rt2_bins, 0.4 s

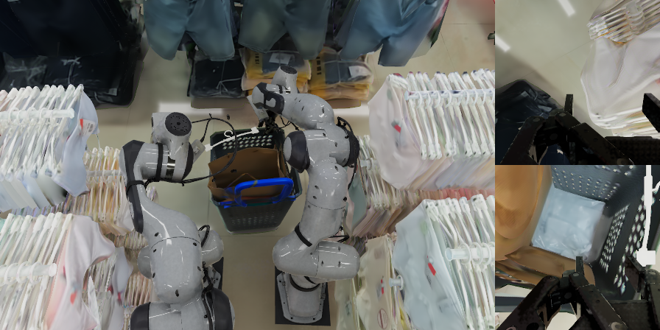R 643 -45 668, -16 26 -95, 90 44 -3, 48. L 326 326 961, 23 42 -88, -87 50 2, 74. Camera -260 -13 1983, 48 2 -88, 3 -100 -1

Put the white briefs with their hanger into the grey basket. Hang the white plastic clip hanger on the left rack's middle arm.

0 148 156 100 120 133 129 116 108 154 141 129 122 167 38
